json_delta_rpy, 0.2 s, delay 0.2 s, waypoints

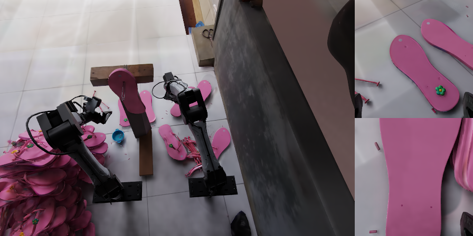R 524 -86 82, 25 -15 -96, -49 -87 1, 97. L 435 330 175, 69 -44 -57, -53 -85 1, 95. Camera -112 -48 1089, 46 -3 -89, -6 -100 0

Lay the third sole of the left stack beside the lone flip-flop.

{"right": {"position": {"x": -1.0, "y": -6.2, "z": -5.9}, "rotation": {"roll": -0.6, "pitch": 1.0, "yaw": -0.8}, "grip": 0.99}, "left": {"position": {"x": 0.3, "y": -0.4, "z": -0.2}, "rotation": {"roll": -0.2, "pitch": 0.1, "yaw": 0.2}, "grip": 0.98}}
